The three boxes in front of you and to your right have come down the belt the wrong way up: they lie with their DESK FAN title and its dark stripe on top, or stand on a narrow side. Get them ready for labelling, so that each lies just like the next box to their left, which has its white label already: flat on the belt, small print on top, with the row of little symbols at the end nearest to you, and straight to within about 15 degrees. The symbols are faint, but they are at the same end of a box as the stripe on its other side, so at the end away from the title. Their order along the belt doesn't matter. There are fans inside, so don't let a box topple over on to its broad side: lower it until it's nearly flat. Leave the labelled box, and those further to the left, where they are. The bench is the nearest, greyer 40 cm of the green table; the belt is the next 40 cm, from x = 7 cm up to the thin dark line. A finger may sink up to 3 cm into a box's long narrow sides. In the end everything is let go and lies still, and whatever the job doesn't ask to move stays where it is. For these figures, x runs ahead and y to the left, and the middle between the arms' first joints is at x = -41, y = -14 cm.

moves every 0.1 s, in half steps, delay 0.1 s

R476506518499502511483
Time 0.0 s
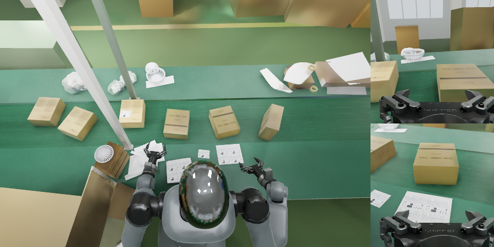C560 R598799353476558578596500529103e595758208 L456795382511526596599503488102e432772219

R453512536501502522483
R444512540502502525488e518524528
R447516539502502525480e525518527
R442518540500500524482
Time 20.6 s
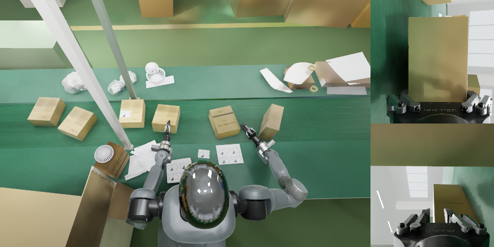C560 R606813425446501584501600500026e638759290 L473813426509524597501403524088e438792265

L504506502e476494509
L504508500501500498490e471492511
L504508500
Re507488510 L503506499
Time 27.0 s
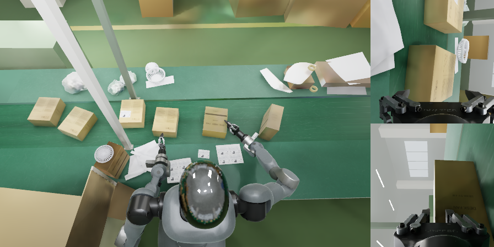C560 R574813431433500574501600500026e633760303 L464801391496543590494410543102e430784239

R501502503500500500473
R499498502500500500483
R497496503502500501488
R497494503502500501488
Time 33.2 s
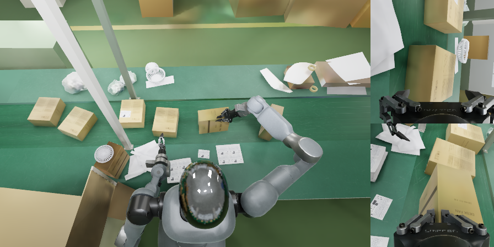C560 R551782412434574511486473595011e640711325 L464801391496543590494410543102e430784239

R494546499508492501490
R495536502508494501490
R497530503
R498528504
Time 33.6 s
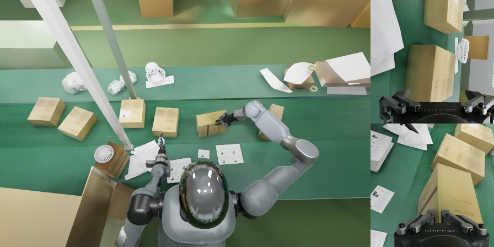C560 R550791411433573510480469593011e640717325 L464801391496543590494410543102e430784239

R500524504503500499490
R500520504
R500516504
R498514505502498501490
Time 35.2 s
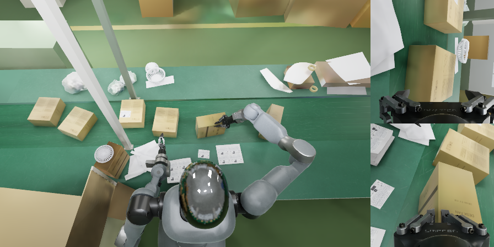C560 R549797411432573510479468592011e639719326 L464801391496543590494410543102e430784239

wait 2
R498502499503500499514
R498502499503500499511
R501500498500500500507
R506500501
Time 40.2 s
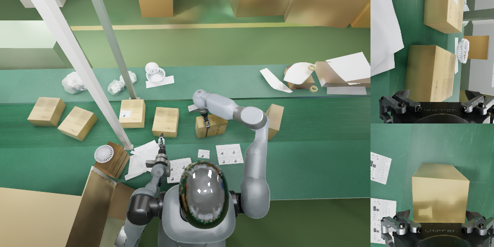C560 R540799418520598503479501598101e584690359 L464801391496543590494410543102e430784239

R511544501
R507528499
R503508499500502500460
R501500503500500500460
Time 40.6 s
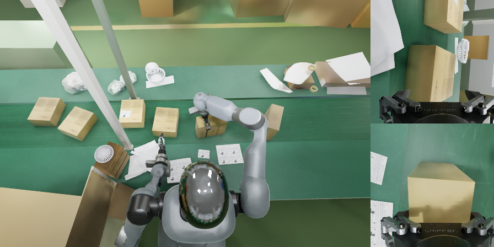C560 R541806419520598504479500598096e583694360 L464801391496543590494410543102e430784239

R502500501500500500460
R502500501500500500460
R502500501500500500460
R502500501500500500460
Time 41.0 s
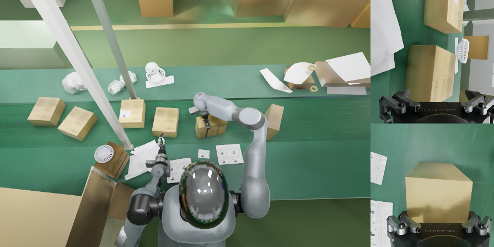C560 R541806419520598504479501598088e583694360 L464801391496543590494410543102e430784239

R502486501
R502472501
R499462502
R498458504
R497474503
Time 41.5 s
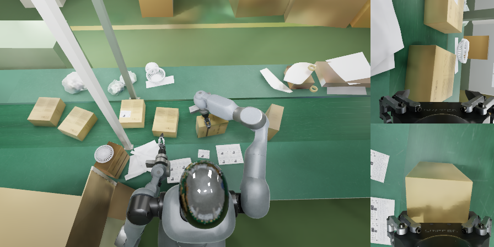C560 R542802419520598503479501598088e584691359 L464801391496543590494410543102e430784239

R497488503e495486498
R497494501e494490499
R500492504
R498494504
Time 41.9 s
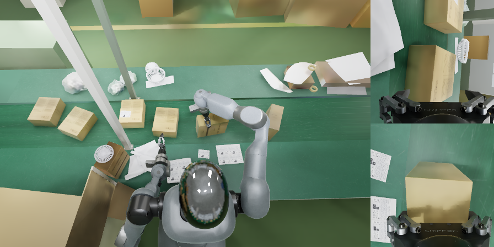C560 R541800419520598503479501598088e583689359 L464801391496543590494410543102e430784239

R498496504
R499496502
R499496502
hold
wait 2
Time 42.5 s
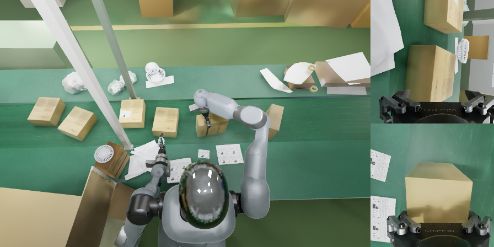C560 R541799419520598504479501598088e585688358 L464801391496543590494410543102e430784239

R497494501509490509490
R497490503521480516490
R500488496522478519490
R496490489520476520490
R493488490521474521490
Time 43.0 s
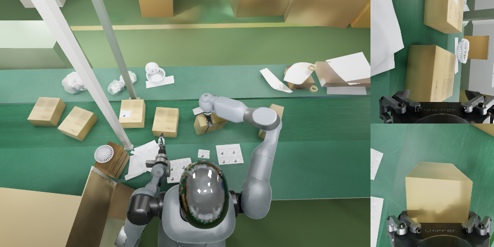C560 R541797421508598520467484593088e597686354 L464801391496543590494410543102e430784239

R497486492522476519490
R495488491522476519490e573496461
R493490492521476521490
R499490493522476519490
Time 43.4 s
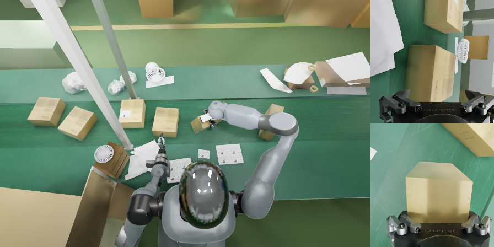C560 R539794421489593536455463581088e613686347 L464801391496543590494410543102e430784239

R501490494522476519490
R497494492520476520490
R498500495519476522490
R500514496516476523490
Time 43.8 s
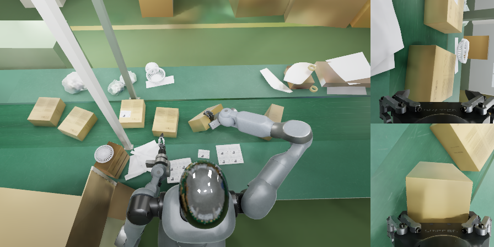C560 R538792421468582547448443564088e626689338 L464801391496543590494410543102e430784239

R502522495514476522490
R503528497513476524490
R505530502513478524490
R509532504512478523490
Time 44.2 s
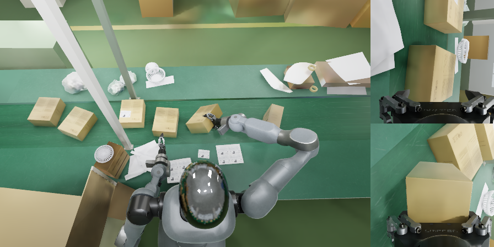C560 R536794420448571547447430547088e634696332 L464801391496543590494410543102e430784239

R505530504512476523490e513554491
R507530508513476524490e506558496
R507528508515478525490
R507530508513478524490
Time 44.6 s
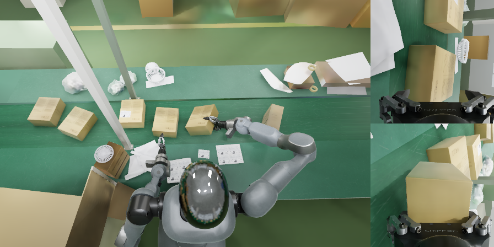C560 R536801420426554541454416527088e636707331 L464801391496543590494410543102e430784239

R503530508512476523490
R502528510513476524490
R503528512513478524490
R506534511511482518490
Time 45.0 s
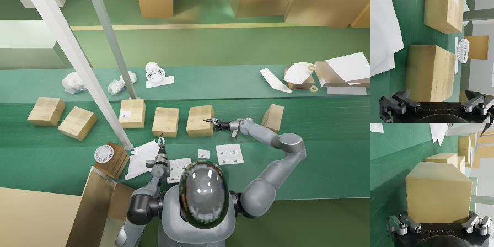C560 R536805420413538530464407511088e632717335 L464801391496543590494410543102e430784239

R506534511509486515490
R504522511507492510490
R502518510
R499512506
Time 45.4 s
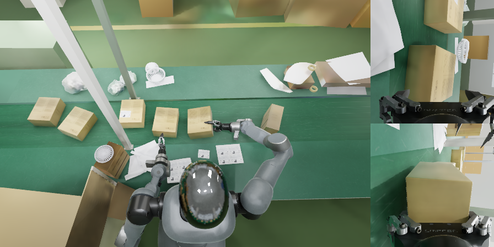C560 R537812420406527521472404501088e622728341 L464801391496543590494410543102e430784239

R497510503500500504490
R497508503e477506516
R498508504e477502516
R499508502501500503490
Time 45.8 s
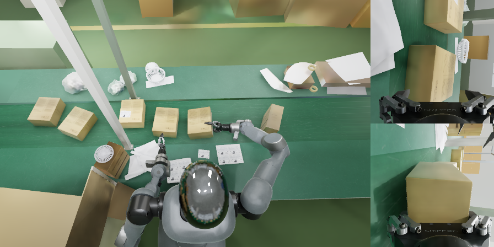C560 R537815421406526521473404501088e620730342 L464801391496543590494410543102e430784239

R498504504
R499506502
hold
Re490502507
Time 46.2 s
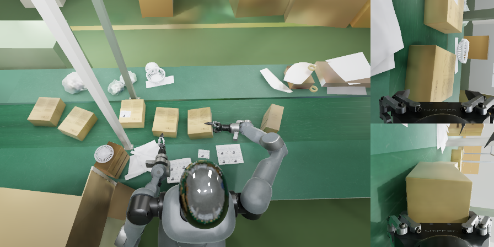C560 R537816421406525521474403500088e618731344 L464801391496543590494410543102e430784239

Re490500507
hold
hold
hold
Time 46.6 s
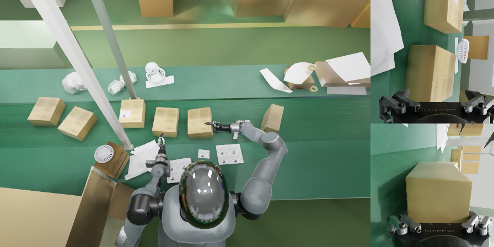C560 R537816421405525521475403500088e617731344 L464801391496543590494410543102e430784239

R498500499499498502514
R498500499500498500514
R500500500500500500511
hold
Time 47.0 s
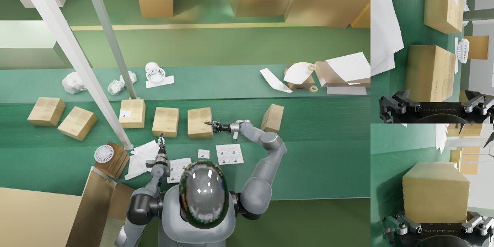C560 R536816421405524521475403500099e616731344 L464801391496543590494410543102e430784239

R504502500
hold
hold
R524508496499500493500
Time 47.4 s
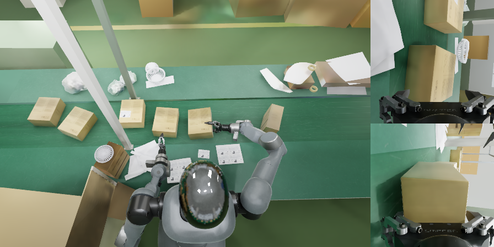C560 R536816421405524521475403500101e617730344 L464801391496543590494410543102e430784239

R546514490496500485500
R558512489496500480500
R553506489497500483500
R556490488499500484500
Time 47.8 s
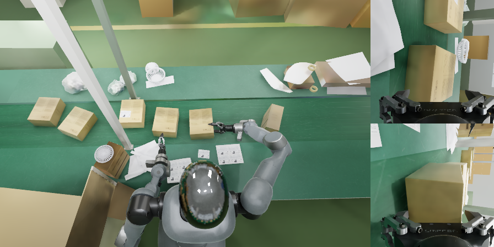C560 R545819419408535520465406502101e621726342 L464801391496543590494410543102e430784239

R562480489499502484500
R572458491502508481500
R576452487504510476500e560410450
R580440488508514473500e563404434
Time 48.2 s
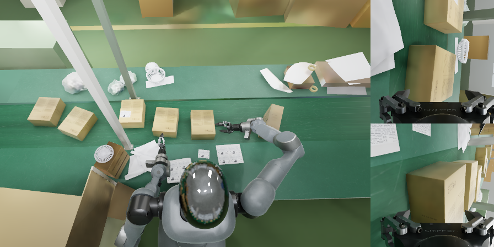C560 R560814418415547524452412504101e631714336 L464801391496543590494410543102e430784239

R581440486508514468500
R582438485507516470500
R581438486509516471500
R581438486510516469500
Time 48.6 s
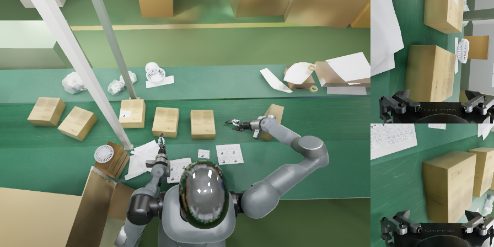C560 R577805416430562534435424506101e642699322 L464801391496543590494410543102e430784239

R582440489508516468500
R581438491510514469500
R584438490510514469500e533508408
R584440490510516469500e529522412
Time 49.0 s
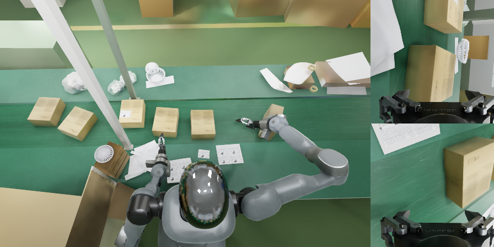C560 R599792414455576547418444512101e651693301 L464801391496543590494410543102e430784239

R580438493510516469500
R569448494509514471500
R560460494509512476500
R553470494507510479500
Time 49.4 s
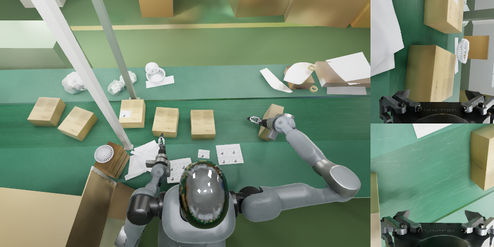C560 R616782412478580555409462519101e655697287 L464801391496543590494410543102e430784239

R558484493505510478500
R565496492504512476500
R558502493505512480500
R554514492505510480500
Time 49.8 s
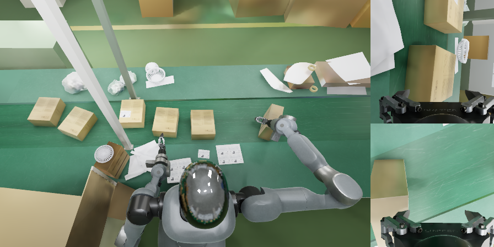C560 R629779411497580560406477526101e656702281 L464801391496543590494410543102e430784239

R561522491505512478500
R556526488502510481500
R534520489501506489500
R529514494502506490500
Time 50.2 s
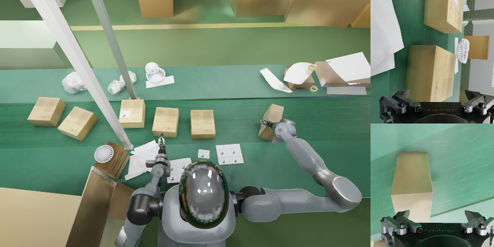C560 R641783409512578562406488532101e656704279 L464801391496543590494410543102e430784239

R531514494501506487500
R529516494501506489500
R524512496500504491500e501508498
R520510496500502491500
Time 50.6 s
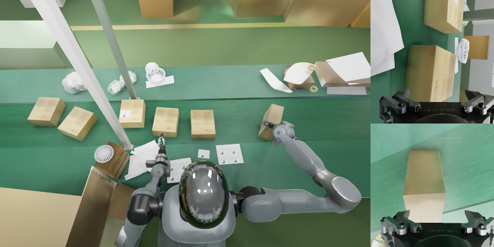C560 R646785409519576562407494536101e656705278 L464801391496543590494410543102e430784239

R518508495501504494500
R515506496
R512504499502502496500
R514504498501502494500
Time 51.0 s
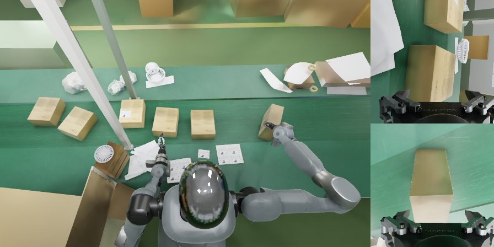C560 R650786408524575562408497538101e656706278 L464801391496543590494410543102e430784239

R513508495501502494500
R510506498
R503504497
hold
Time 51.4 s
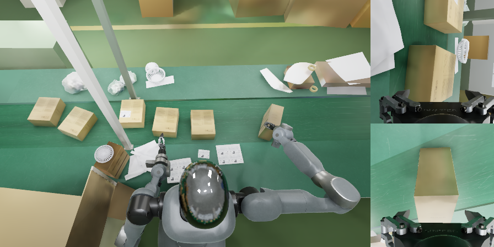C560 R652787408526573563408500539101e656706279 L464801391496543590494410543102e430784239

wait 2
R510518518
R516538533500502500500
R520548538
R523550537
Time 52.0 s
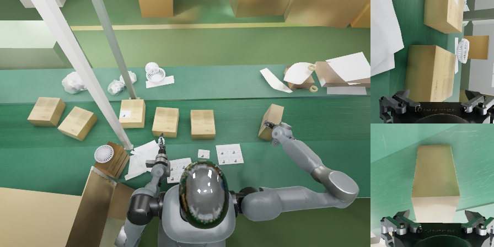C560 R653791412526573563408499539101e655702285 L464801391496543590494410543102e430784239

R522546534
R520540529
R516532523
R510518511498502499460
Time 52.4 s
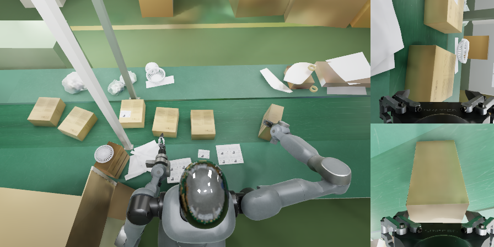C560 R657800419526573563408499540101e653698296 L464801391496543590494410543102e430784239

R503506503500502500460
R499500502500500500460e502508496
R502500501500500500460e502508496
R502500501500500500460
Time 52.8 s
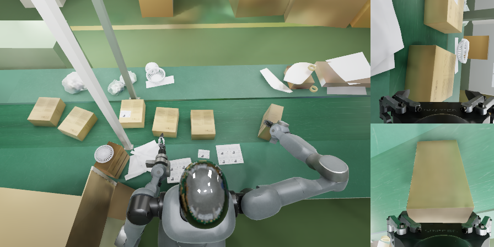C560 R657801420527574562408499540088e652698299 L464801391496543590494410543102e430784239

R502500501500500500460
R502486501
R502472501
R501460503
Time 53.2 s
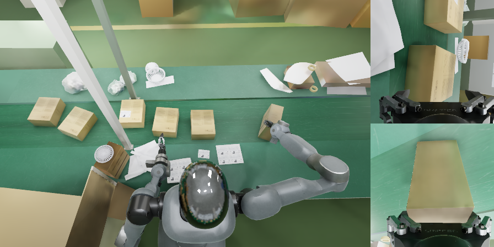C560 R657801419527574561408500540088e653698298 L464801391496543590494410543102e430784239

R497454507
R497466512
R497480512
R499488508
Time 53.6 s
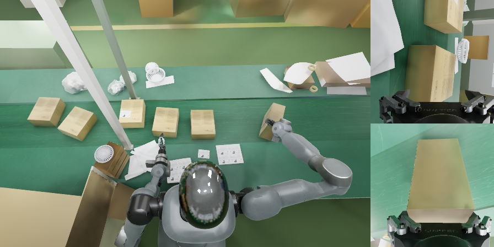C560 R658796419527575561408500540088e653698295 L464801391496543590494410543102e430784239

R499490508
R499490508
R499488506
R498492505
R498496504
hold
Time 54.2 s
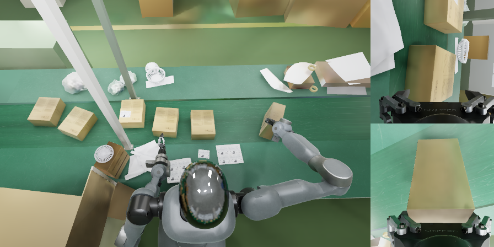C560 R658795420527574562408499540088e653698295 L464801391496543590494410543102e430784239

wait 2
R500498500497496483490
R500496500493490468490
R494500499490486465490
R496504498489488466490
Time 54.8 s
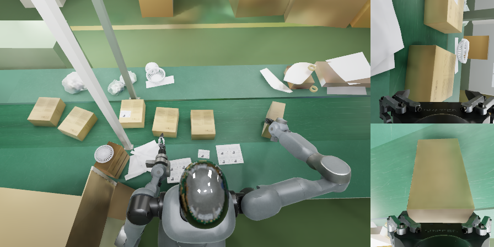C560 R658793421535571561408514536088e652697298 L464801391496543590494410543102e430784239

R500504496489488466490
R499502497490488465490
R500502496490488465490
R500504496488488464490e487504534
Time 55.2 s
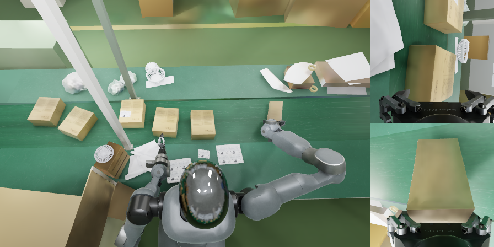C560 R658793421547564561412539526088e649694306 L464801391496543590494410543102e430784239

R502502495489488462490e487508534
R499502497490488465490
R498506499490488465490
R503510499491490463490
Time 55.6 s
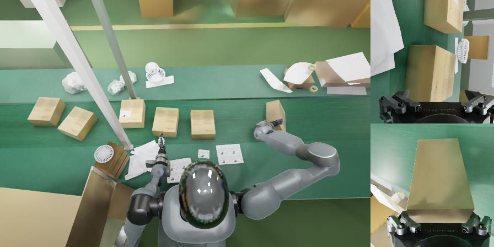C560 R658792421557555561423563515088e646694314 L464801391496543590494410543102e430784239

R504522502491490461490
R504530506493488462490
R503538508493486462490e465538557
R507540508494488460490
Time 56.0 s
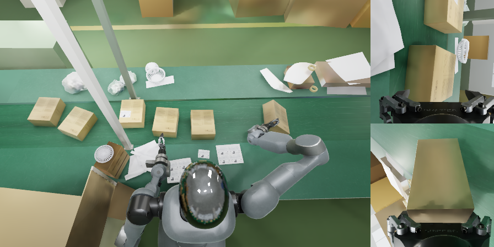C560 R657797423564542565442581506088e639697326 L464801391496543590494410543102e430784239

R507542508496490461490
R504542511496488461490
R505540509495490467490
R507536503498494475490
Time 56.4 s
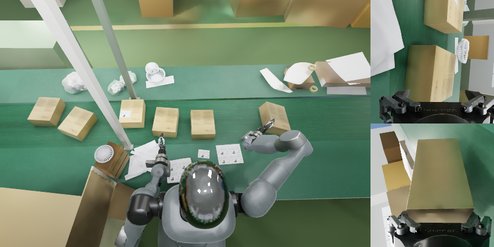C560 R656805425567527570464593499088e631707336 L464801391496543590494410543102e430784239

R509524504499496482490
R511520501499498488490
R511514501500500491490
R509510500501500494490
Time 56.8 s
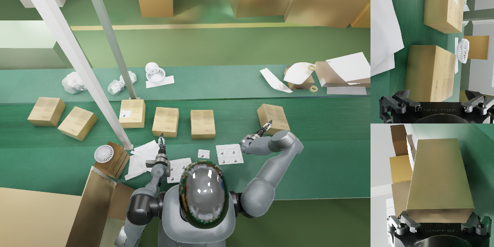C560 R656812426567521571473596497088e626714341 L464801391496543590494410543102e430784239

R507508499
R509506500
R507506499500500496490
R507506499
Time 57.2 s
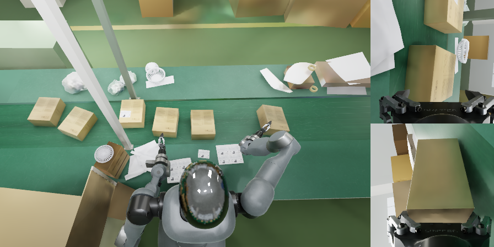C560 R656814426567520572474597497088e625717341 L464801391496543590494410543102e430784239

R508508497
R508506497
R507504494
R507504494
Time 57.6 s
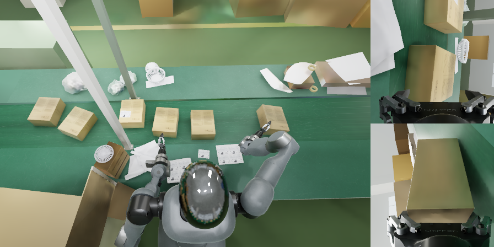C560 R656814427567519572475597498088e624718342 L464801391496543590494410543102e430784239

R507504494
R507504494
R507504494
R507504494
R504502495
R504502495
R503502497
R503502497
R503502497
R503502497
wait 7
R501502498501500498515
R501502498501500498515
R500500500500500500512
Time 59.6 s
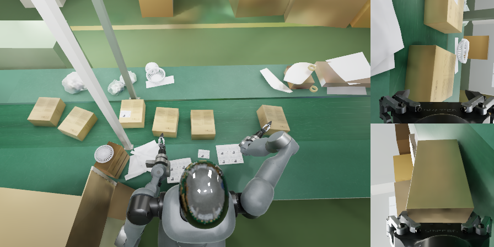C560 R657815426567519572476597497093e624719342 L464801391496543590494410543102e430784239

R495494506
R496494505
R497496503
R497496503
